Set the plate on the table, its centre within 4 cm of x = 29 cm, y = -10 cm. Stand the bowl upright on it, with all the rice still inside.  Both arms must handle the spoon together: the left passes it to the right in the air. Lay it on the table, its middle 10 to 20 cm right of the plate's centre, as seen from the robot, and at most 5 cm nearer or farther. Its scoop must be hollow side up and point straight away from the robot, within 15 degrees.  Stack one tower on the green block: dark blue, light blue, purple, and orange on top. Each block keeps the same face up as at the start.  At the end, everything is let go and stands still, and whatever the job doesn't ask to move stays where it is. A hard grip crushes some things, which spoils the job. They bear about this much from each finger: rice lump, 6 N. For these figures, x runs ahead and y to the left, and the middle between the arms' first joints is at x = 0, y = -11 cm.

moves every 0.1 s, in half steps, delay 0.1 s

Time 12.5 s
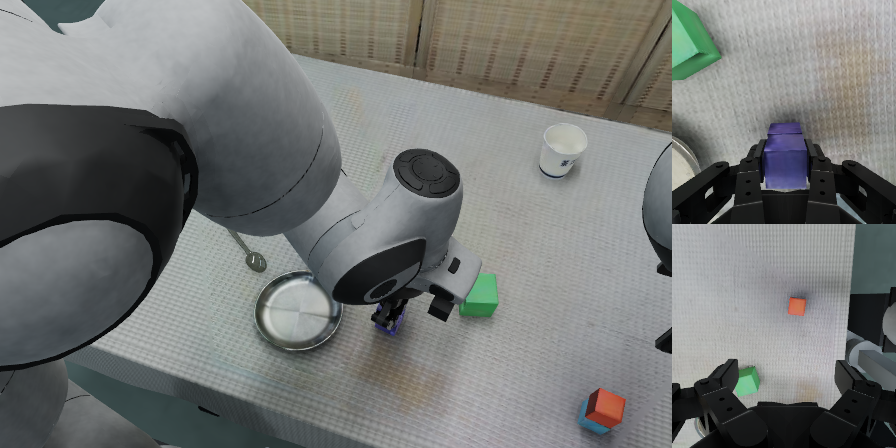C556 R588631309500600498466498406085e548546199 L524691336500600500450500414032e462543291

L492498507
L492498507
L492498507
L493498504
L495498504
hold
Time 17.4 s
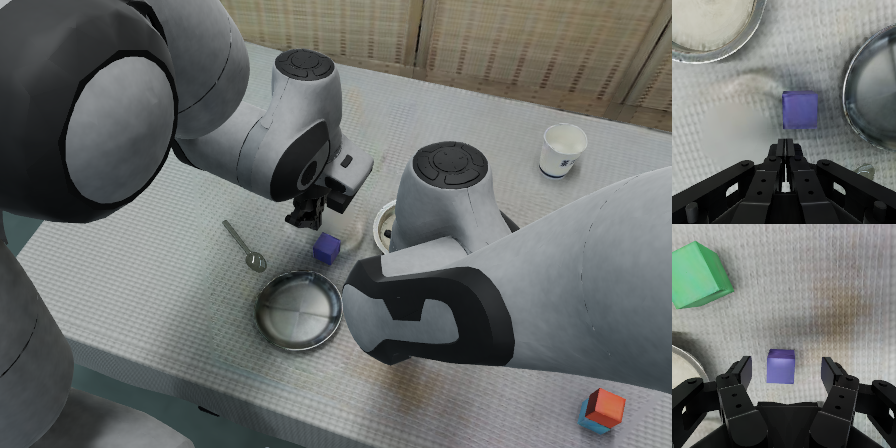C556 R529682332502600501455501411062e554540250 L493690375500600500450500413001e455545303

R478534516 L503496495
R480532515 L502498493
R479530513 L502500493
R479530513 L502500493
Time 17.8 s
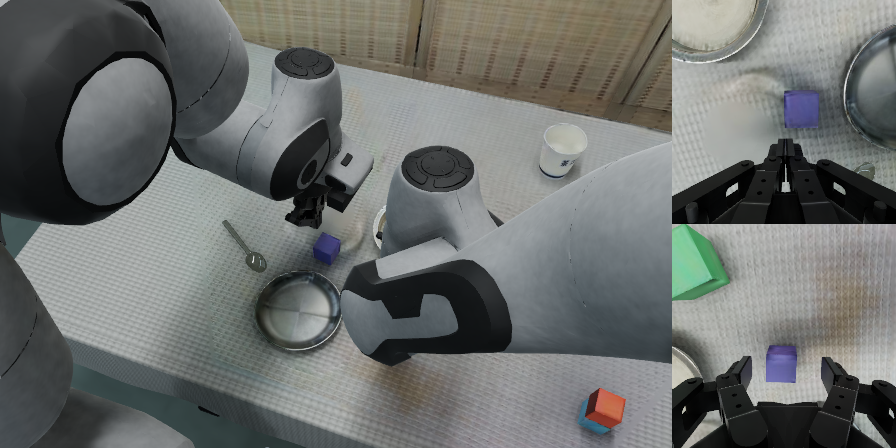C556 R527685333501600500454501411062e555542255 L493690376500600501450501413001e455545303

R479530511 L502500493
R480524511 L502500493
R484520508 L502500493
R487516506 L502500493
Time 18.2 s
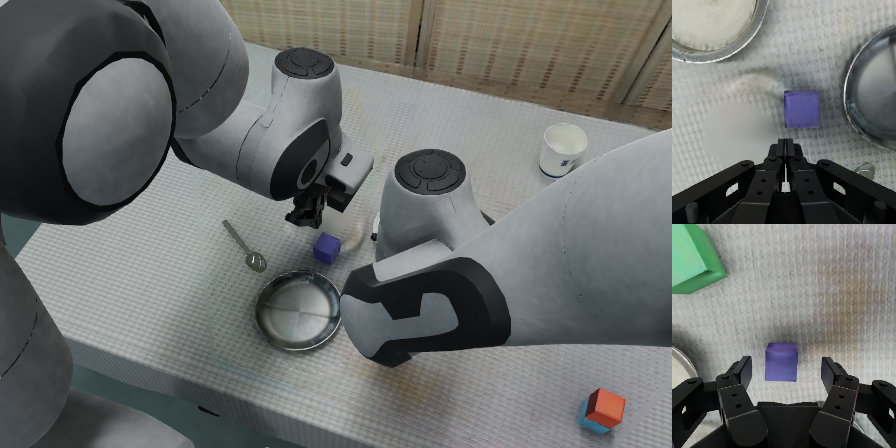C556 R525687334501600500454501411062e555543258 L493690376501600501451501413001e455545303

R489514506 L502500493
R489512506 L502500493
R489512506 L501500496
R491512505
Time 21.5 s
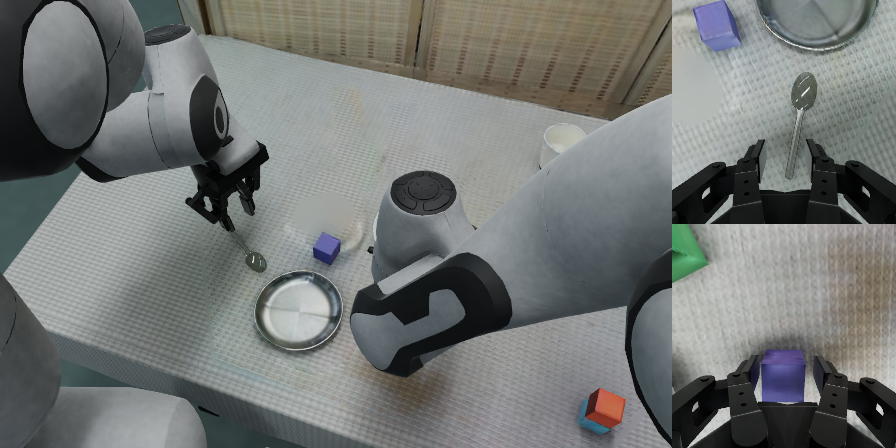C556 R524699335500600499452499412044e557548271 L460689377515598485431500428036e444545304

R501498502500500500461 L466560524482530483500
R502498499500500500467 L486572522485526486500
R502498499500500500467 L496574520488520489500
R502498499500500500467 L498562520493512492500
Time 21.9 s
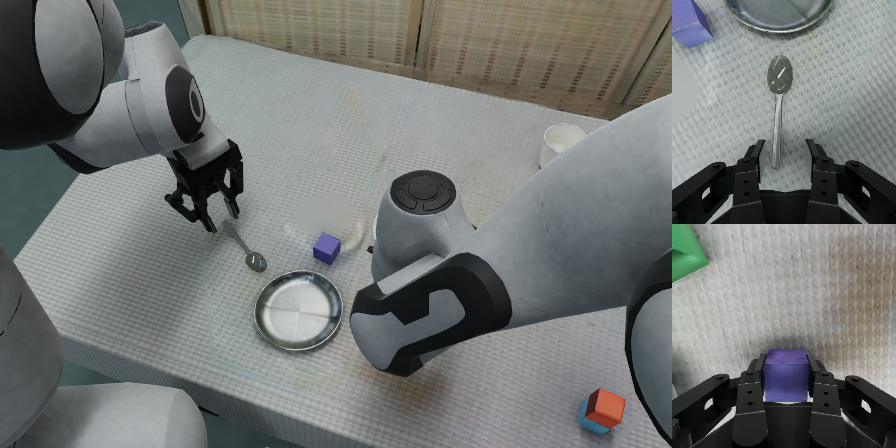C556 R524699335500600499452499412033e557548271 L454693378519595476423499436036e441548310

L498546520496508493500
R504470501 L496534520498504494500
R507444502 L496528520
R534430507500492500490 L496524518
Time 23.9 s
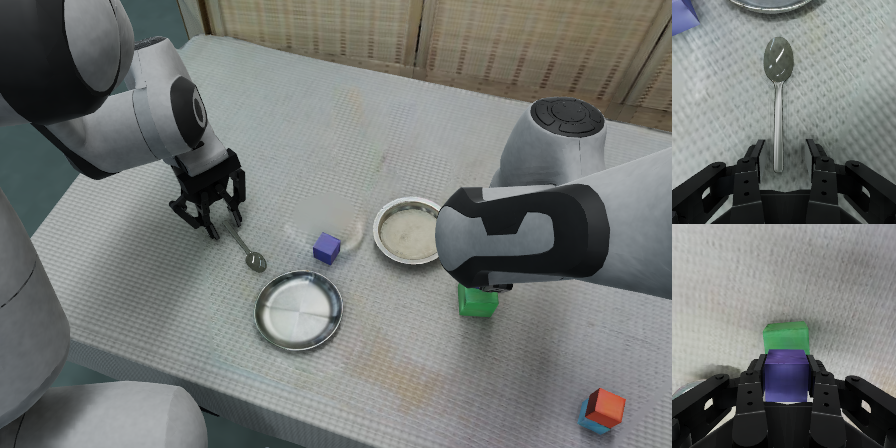C556 R559679346501600502484502401033e561542256 L454701380521594472421500439036e440553319

R504506492495488504490 L501504504
R501512491495488504490 L501504504
R502516493495488504490 L501504504
R503512495497490503490 L501504504
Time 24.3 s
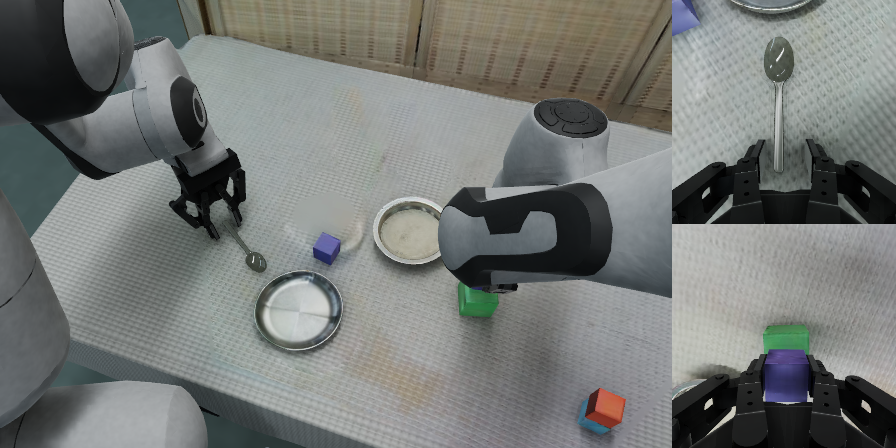C556 R559680345501600501489501401033e562542256 L454701380521594472420500439036e440553319

R503508497499492503490 L501504504
R504502499 L501504504
R504500501 L501504504
R504500501 L501504504
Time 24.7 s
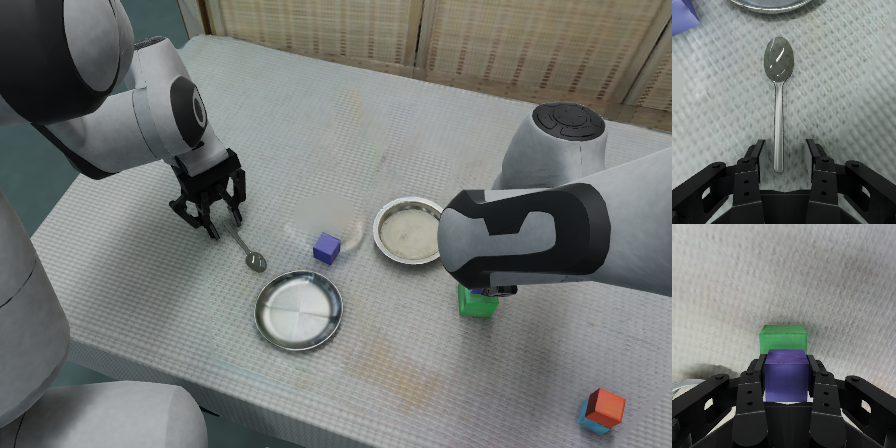C556 R559681345501600500491500400033e562542257 L454701380521594472420500439036e440553319

R504500501 L501504504
R504500501 L501504504
R504500501 L501504504
R504500501 L501504504
L501504504
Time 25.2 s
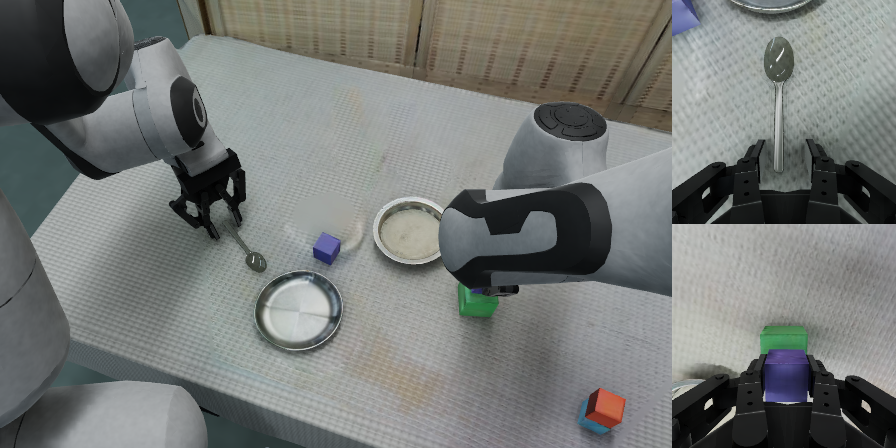C556 R560681345501600500493500400033e562542257 L454701380521594472420500439036e440553319

L501504504
R496500499 L501504504
R493500498 L501504504
R494500500 L501504504
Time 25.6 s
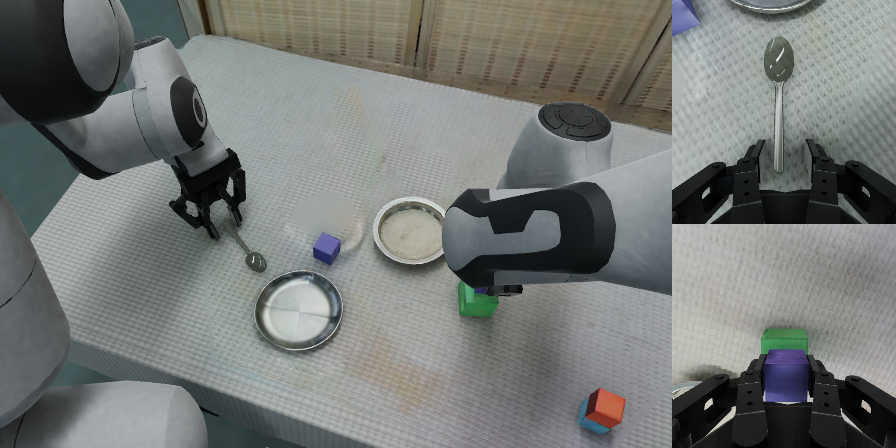C556 R560681345500600500493500400033e562542257 L454701380521594472420500439036e440553319

R496500499 L501504504
L501504504
L501504504
L501504504
R501512504 L501500504
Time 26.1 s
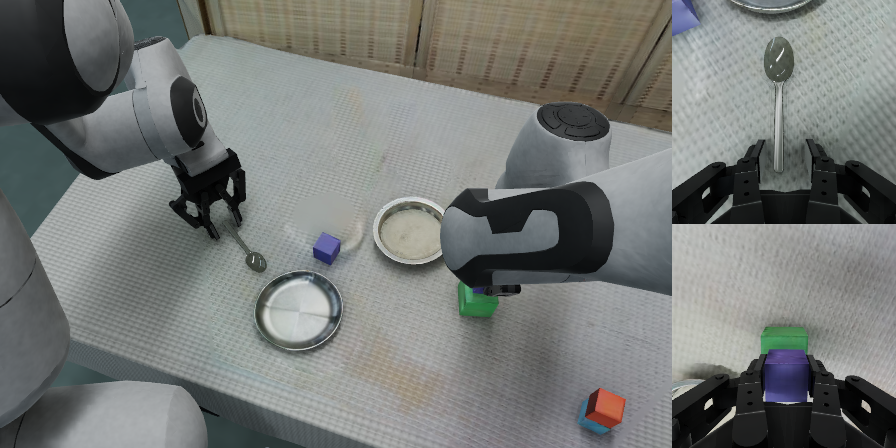C556 R560681345500600500493500400033e562542257 L454701380521594472420500439036e440553319

R503522509 L501496504
R503530509 L501490504
R504534507 L501486504
R504526507 L500488500
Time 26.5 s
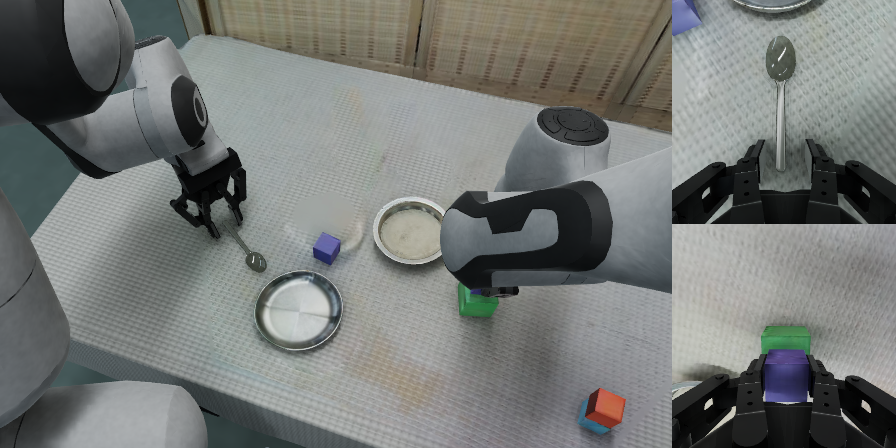C556 R560684345499600500493500400033e563543259 L454701380521594473420501440036e440553319

R508516506 L499490496
R508506506499500496525 L497490492499500503464
R510504503498500494525 L497490492499500503464
R510502503498500494525 L497490492499500503467
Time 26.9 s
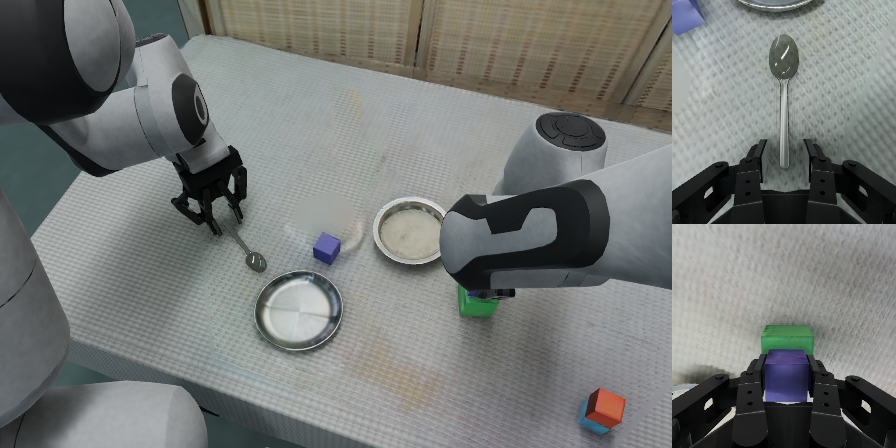C556 R559686346498600500493500400037e564544261 L454700381521594473420501440028e440553319

R509500501498500494518 L497490492499500503476
R511472501498500494509 L496490493499500503485
R511444501 L496490493499500503494
R501416502499500498500 L496490493499500503493
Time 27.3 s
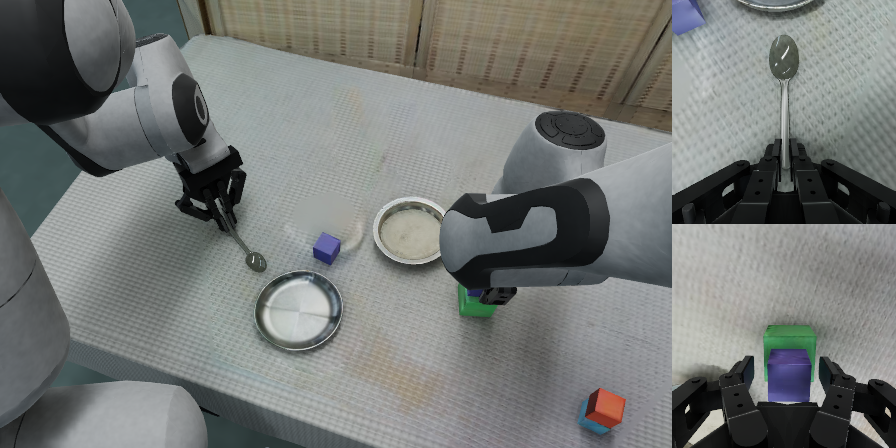C556 R559685347498600500493500400058e564544261 L454700381521594473420501440007e440553319

R491396499498498501500 L496490493499500503493
R484390495 L496490493
R462398494498494507476 L496490493
R444410496498490513476 L495492491
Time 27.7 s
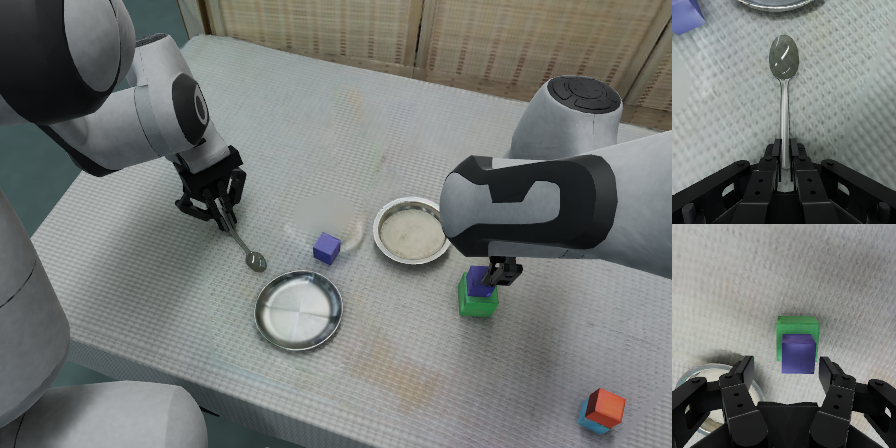C556 R558674349496600501493501400057e561541255 L454700381521594473420501440007e440553319

R432424498497488516479 L497492491
R415422504496486520489 L501466489499496503493
R399418509496484525500 L506438485499494503493
R399418509496484525500 L524428477499484503493
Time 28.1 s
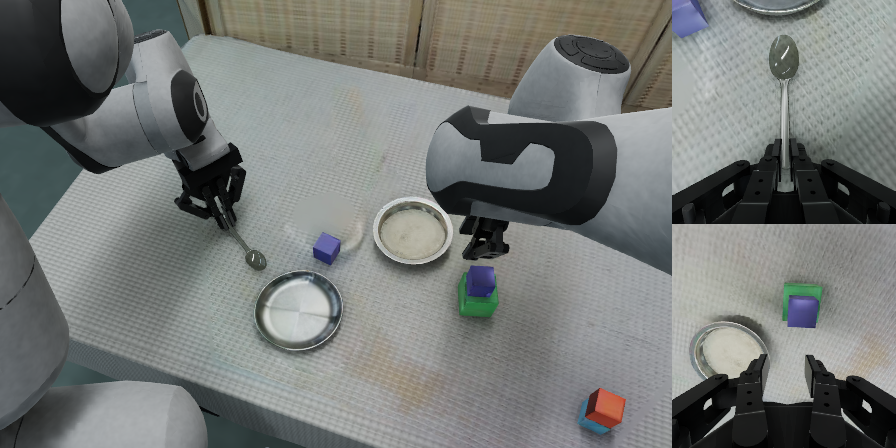C556 R547663351486599501499501400034e558540249 L454698381521594473420501439007e440552317

R406420509498486524500 L542430467501476502493
R418428507497486522500 L555440458500470500493
R418450502496488520500 L571448448499462498493
R416470501494488519500 L578452444499458498493
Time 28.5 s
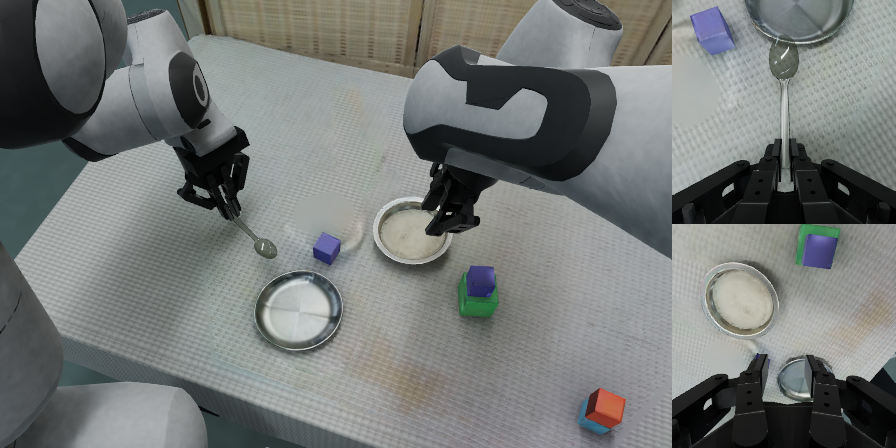C556 R533653355474596500505502400034e557540248 L459688379523594475427500432007e442547309

R427486497494490515500 L566460452500462500493
R442510497493492511500 L567460454502462499493
R458530493494494506500 L567458456503458501493
R473534494495496504500 L559466461504462501493
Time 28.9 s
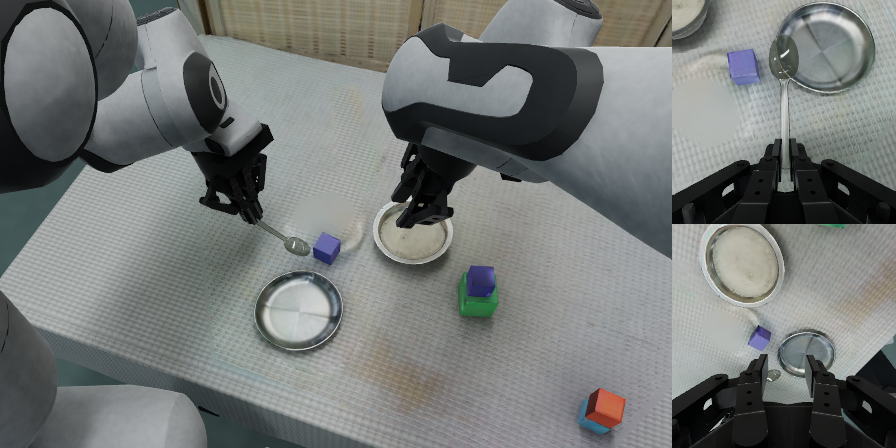C556 R523652355467594498510502400034e556540250 L470682373528594478441499420007e445543299

R482526498 L562462460504460501493
R489514499 L566460457504458501493
R491504499 L557466462504462501493
R493498498 L561462460504462501493
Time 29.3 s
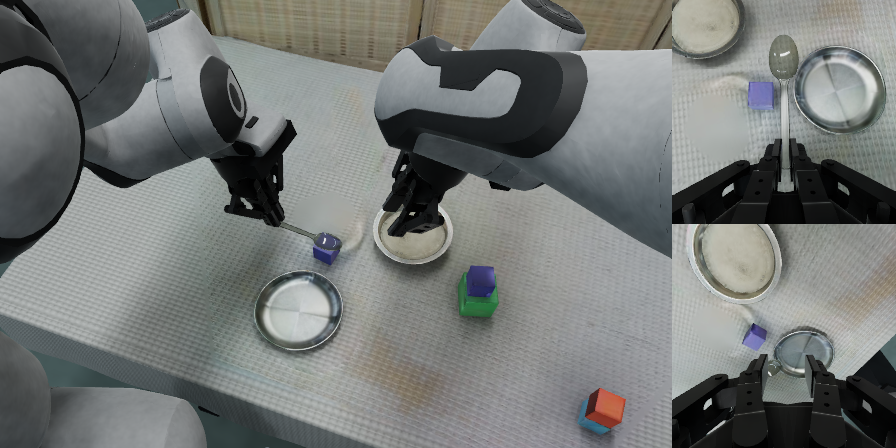C556 R522656355466594496511500401034e557541253 L479676368531594483456499410007e447540290

R494496500 L562460460504458501493
L554466465504462501493
L559462461504460501493
L560460459504458501493
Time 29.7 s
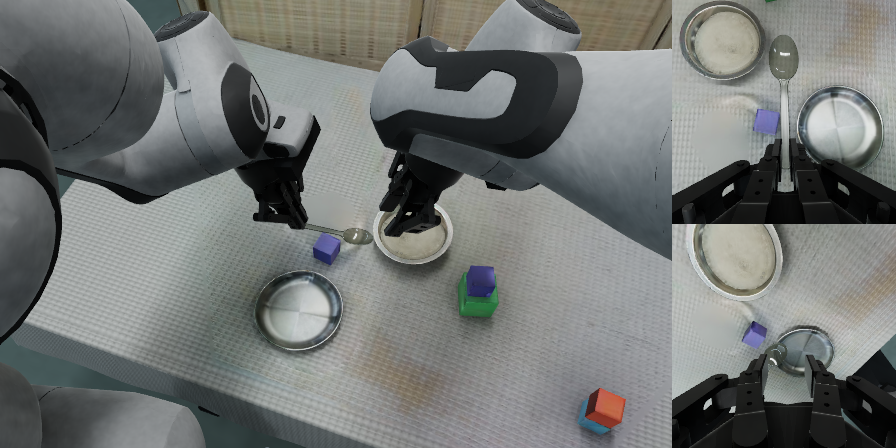C556 R520656355465594496512500401034e557541253 L489671363533594489473498404007e448539280

L553466463504462501493
L549466464504464501493
L542470469504466501493
L537474473504470501493
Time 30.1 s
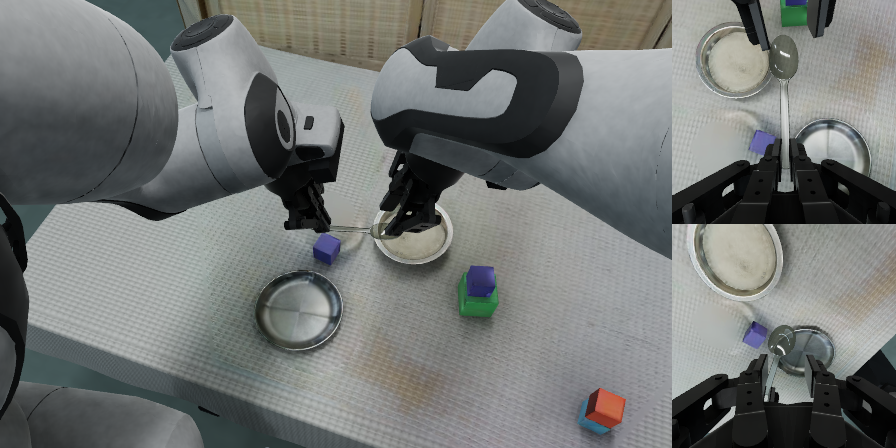C556 R521655355465594496511500401034e557541253 L498665358534594495489498401007e448538270

L532478476504474501493
L525484481504478499493
L520488485504480499493
L517492488504482499493
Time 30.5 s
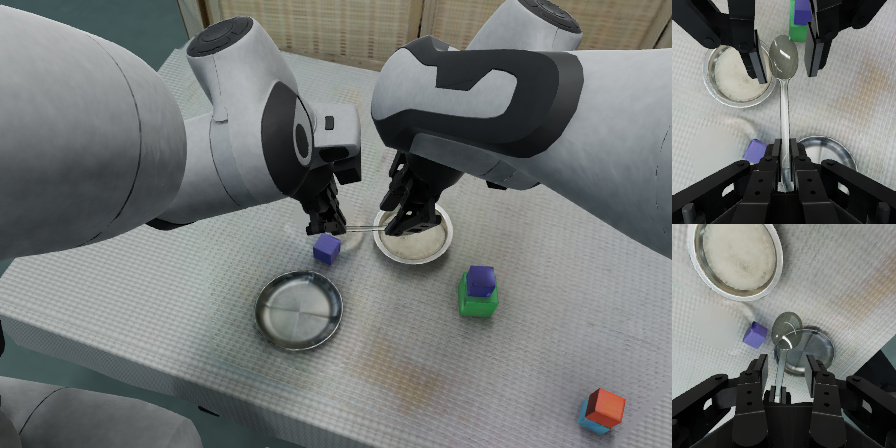C556 R521655355465594496511500401034e557541253 L503661355534594499500499400007e448539264

L515494489504484499493
L515494489504486499493
L515494489504486499493
L515492489504486499493
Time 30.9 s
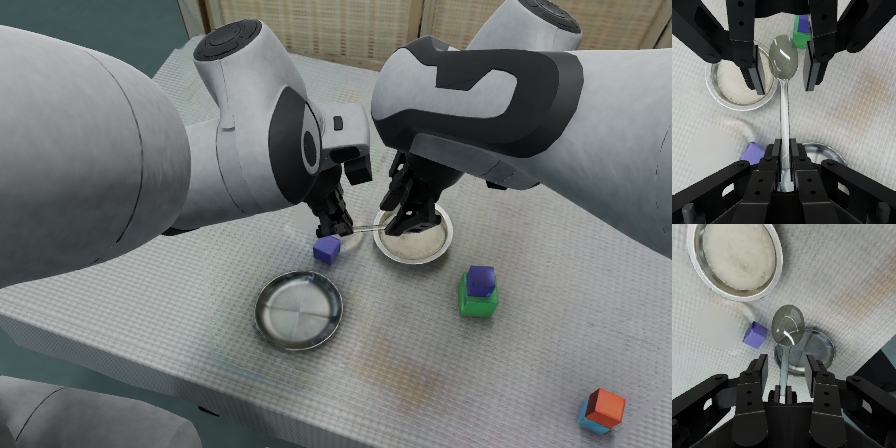C556 R521655355465594496511500401034e557541253 L505660354534594501505499400007e448539261

L512496492504488499493
L506498494504492499493
L503500495504494499493
L501502497504494499493
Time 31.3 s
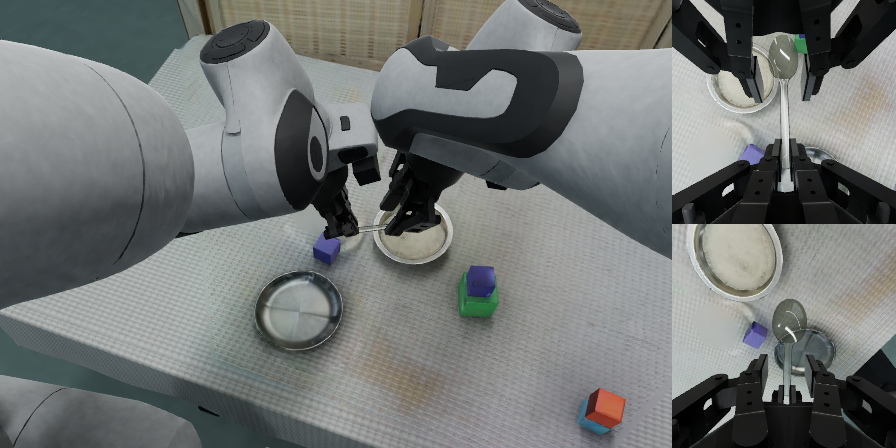C556 R521655355465594496511500401034e557541253 L507659353533594502508499400007e448539259

L501504497504494499493
L501504497504494499493
L501504497
L503502497
L503502497
L503502497
L503502497
L503502497
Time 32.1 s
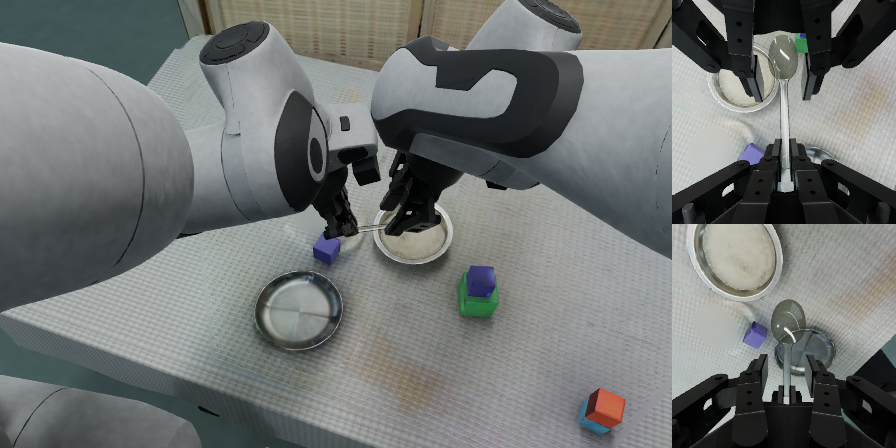C556 R521655355465594496511500401034e557541253 L507659353533594503509499400007e448539259

L501502496
L501502496
hold
hold
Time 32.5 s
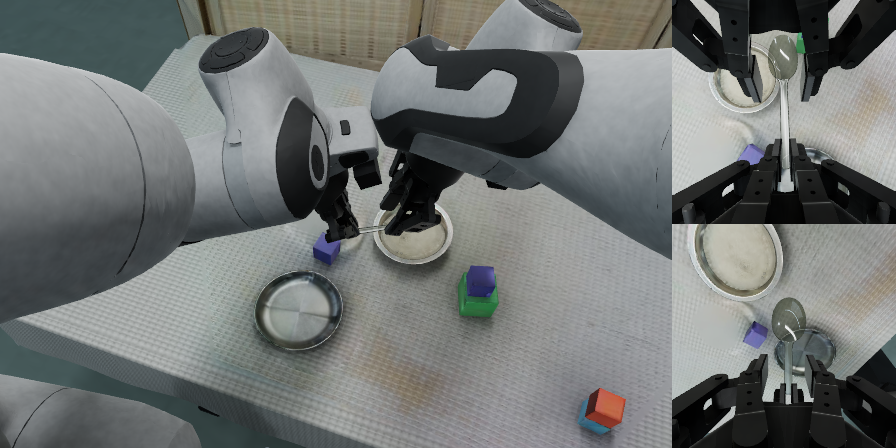C556 R521655355466594496511500401034e557541253 L507659353534594504511500401007e448540258

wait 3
R497512497
R494524496499498498500
R490536495
R488546496499496496500
R491542499
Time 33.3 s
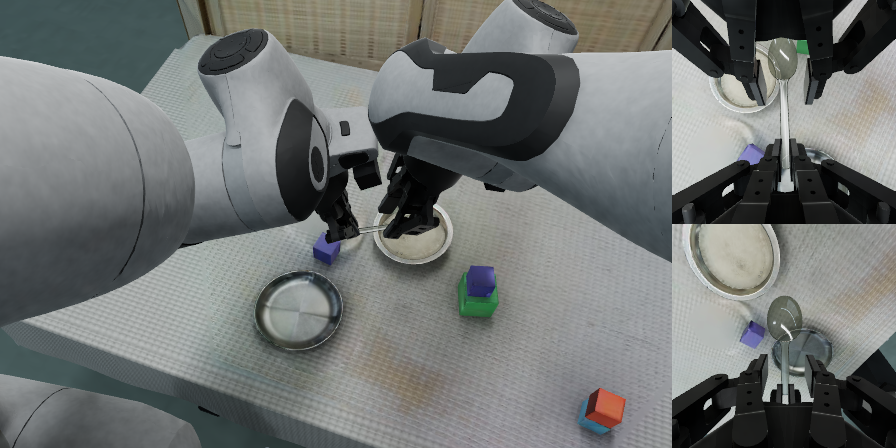C556 R520656354466594495512499401034e557541253 L507659353534594505511501401007e448540258

R493534504
R497526510
R499520511
R499518511504502499466
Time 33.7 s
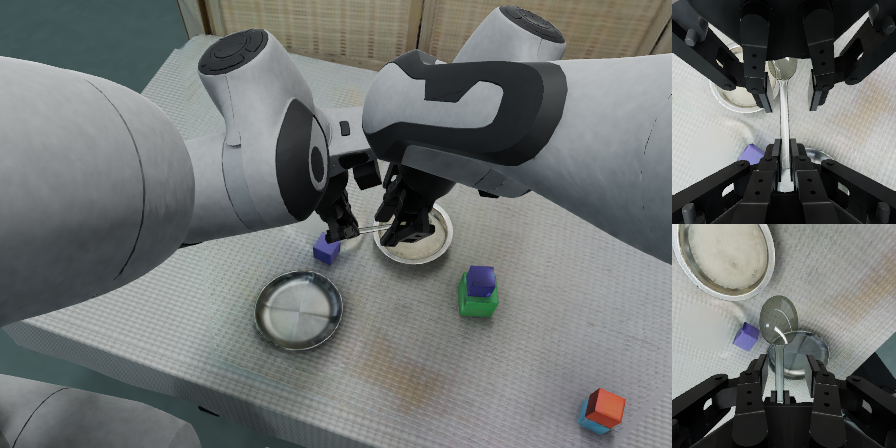C556 R519659353467594493513498401034e557541255 L507659353534594505511501401007e448540258

R499518511504502499466
R499518509504502499469
R499518509504502499479
R497518503502500499489 L497500503
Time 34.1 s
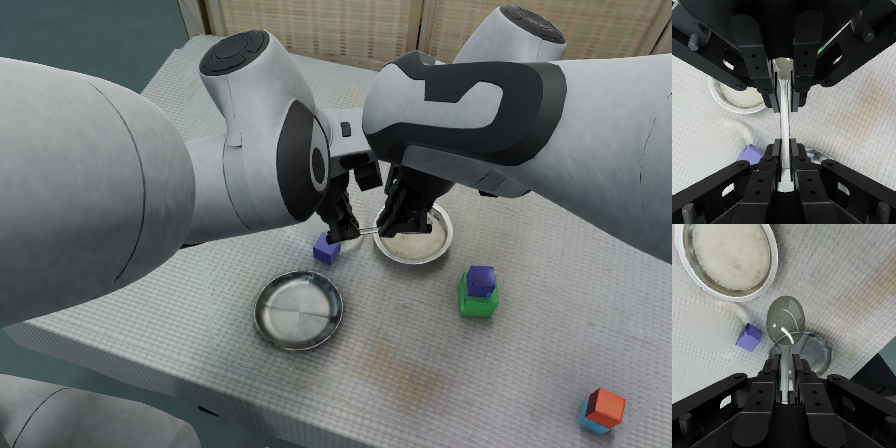C556 R519659354467594494513499401009e557541255 L507659352534594504511501401007e448540258

R497516503502500499493 L497498505
R497516503502500499493 L497498505
R497516503502500499493 L497498505
R497516503 L497498505
R497516503 L497498505
R497516503 L497498505
R499516503 L497498505
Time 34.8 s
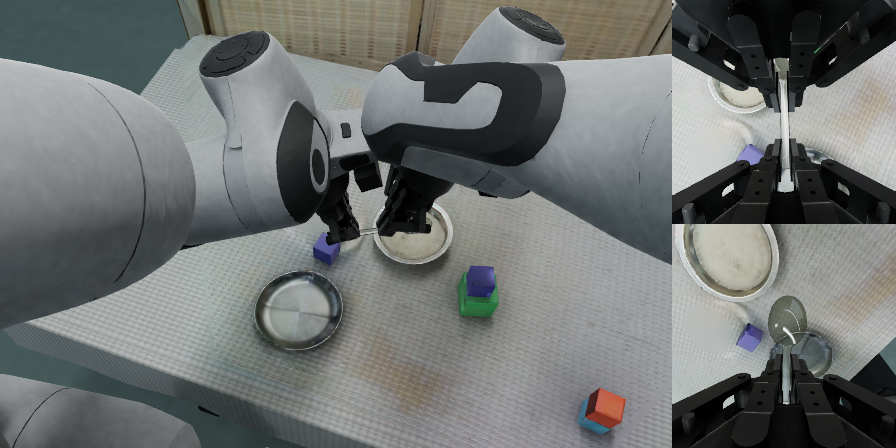C556 R519659354467594495513499401007e557541255 L507660352534594505511501401007e448540258

R501514502 L499496504499500498527
R503512501 L502494506499502498527
R504512501 L504492505499502498526
R503504503 L503492503499502498517
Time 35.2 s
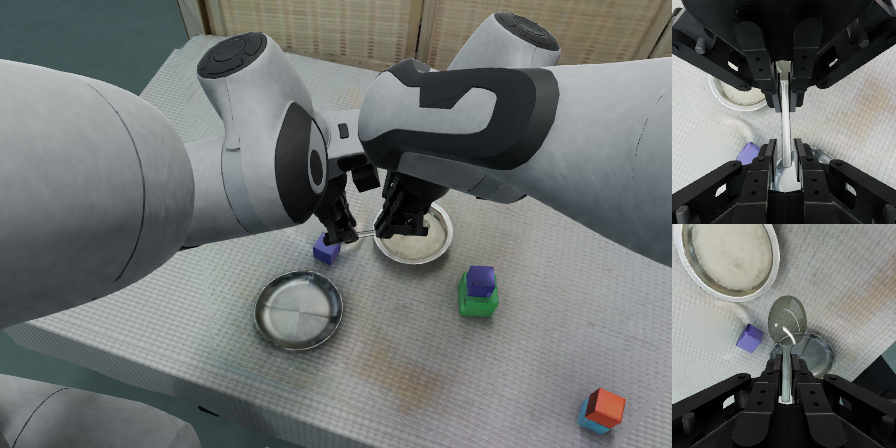C556 R519661354467594495513499401007e557542256 L506660353534594505512501401021e448540257

R516506486500490500493 L492474503497502499509
R531510468503478501493 L481454500
R548518450503468501493 L463482504487502506500
R564522438503462501493 L448516507477502512500
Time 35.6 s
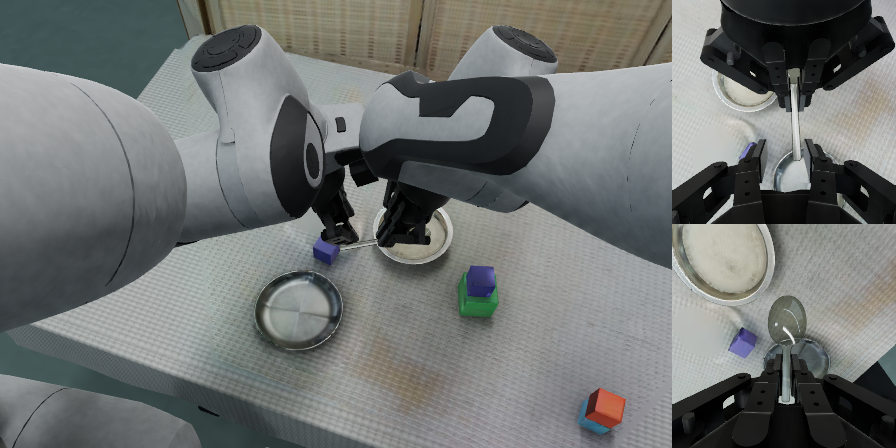C556 R520665351468594493518499402007e557542257 L506657353534594505512501401034e448540256

R564516438501464502493 L446542510474502515500
R563512436501464502493 L446566514468502517494
R562508433501462502493 L451580519465504516494
R561506431501462502493 L455588522463504515494
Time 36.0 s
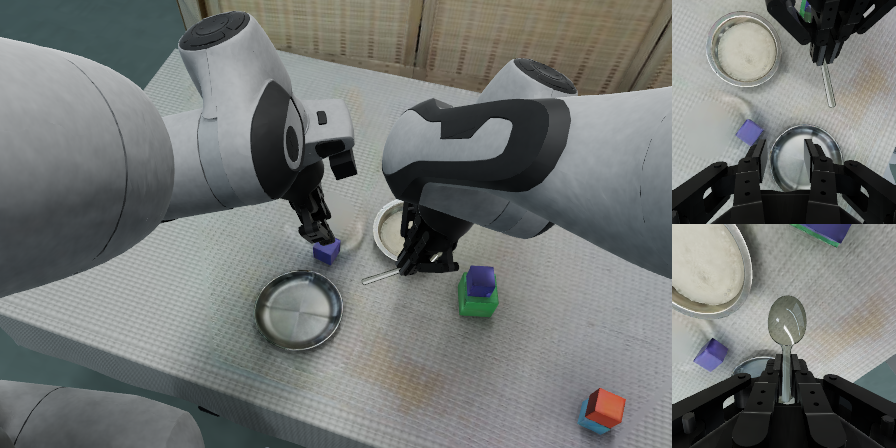C556 R528672344469594488534499406007e558542256 L497661354528596497513493401032e449539260

R562504428501460502493 L455592524461504515500
R564504428501460502493 L454594526461502515500
R562504428501462502493 L456592526460502513500
R564508426501460502493 L465590522458502514500
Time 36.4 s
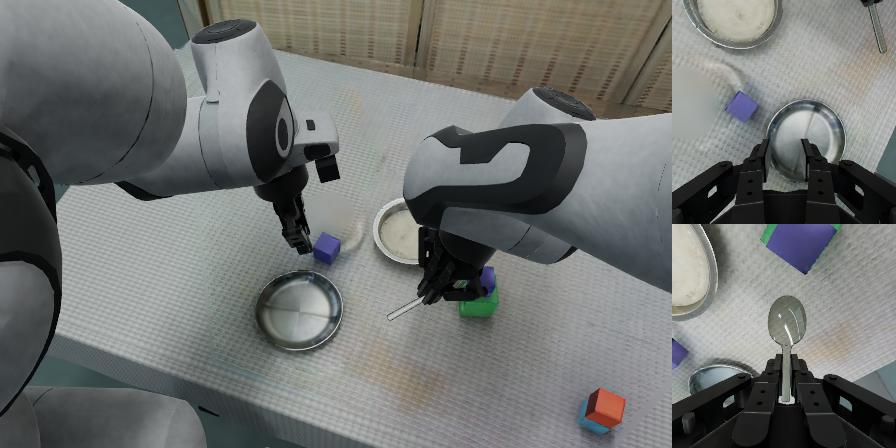C556 R536677335472594482550499414007e559541255 L489673356520596483514480403028e450539278

R567510423501458502493 L473590520458502514500
R560506429501462502493 L482580517462502513500
R563508430501462504493 L490570514466502512500
R565510429501460504493 L495558510470504510500
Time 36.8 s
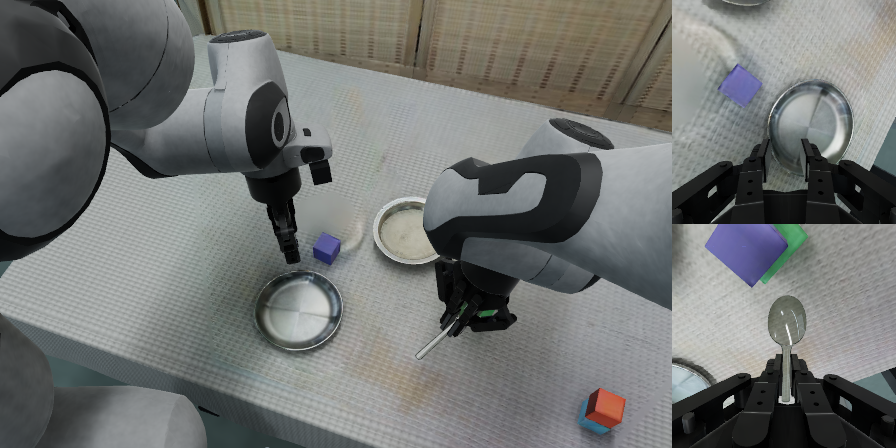C556 R544682324475594477566498425007e559541253 L485684357514594467517465408028e449542296

R561508437501464504493 L497546510475504508500
R558510440503464501493 L496532508481504506500
R552510449503464501493 L496520508487504504500
R547508457504466501493 L493512504491504505500
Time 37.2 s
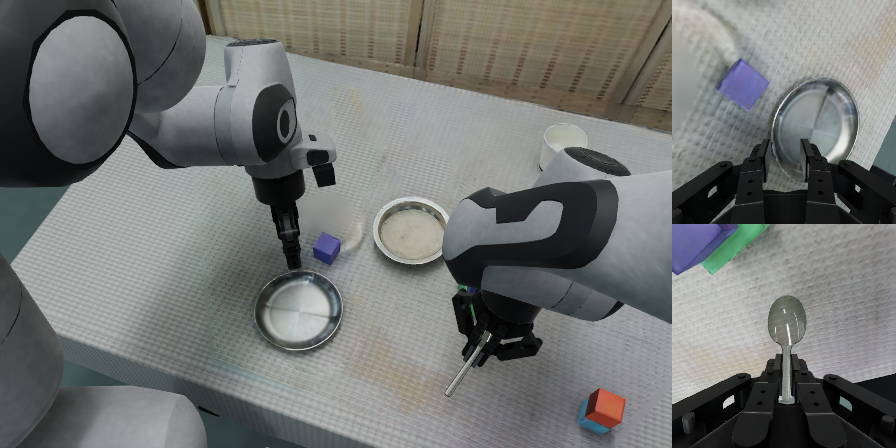C556 R551686315479594471578498438007e560541252 L485689358511590459518457411028e448546306

R540504468505474503493 L492508503493504504500
R531506479505474503493 L492506501493504504500
R525506485503474503493 L492508501493504504500
R520508491503474501493 L492508501493504504500
